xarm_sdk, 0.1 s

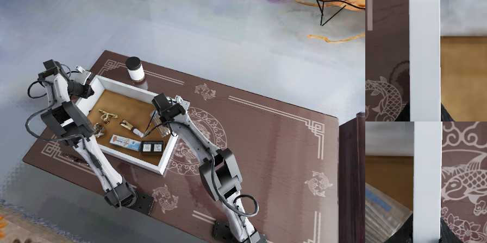R 374 129 74, 43 -5 -90, -6 -100 3, 15. L 395 607 70, 43 -4 -90, -6 -100 2, 14. Camera 41 12 828, 40 13 -91, 30 -95 0
right.set_servo_cartesian([374.4, 129.2, 73.5, 178.3, -25.5, -2.5])
right.set_gripper_position(132)
left.set_servo_cartesian([395.3, 607.0, 70.3, 178.6, -25.7, -2.6])
left.set_gripper_position(131)

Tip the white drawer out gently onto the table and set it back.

right.set_servo_cartesian([353.0, 67.9, 162.7, 177.7, -25.0, -0.3])
right.set_gripper_position(90)
left.set_servo_cartesian([375.0, 550.7, 158.5, 177.8, -24.6, 0.0])
left.set_gripper_position(92)
